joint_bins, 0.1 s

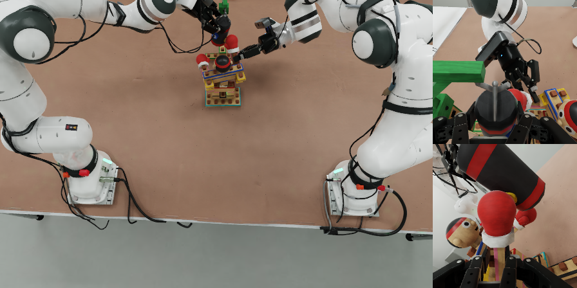R joints 21 34 4 -109 81 98 -94, 425 -42 194, -43 89 -17, 66 17 -73, 27. L joints 3 16 -47 -114 -44 152 83, 498 16 297, 6 -71 -70, -100 -7 -2, 61. Camera -307 -3 1138, 36 2 -93, 5 -100 -1

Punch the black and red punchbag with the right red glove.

128 123 128 119 136 133 124 1 128 128 128 128 128 128 128 57
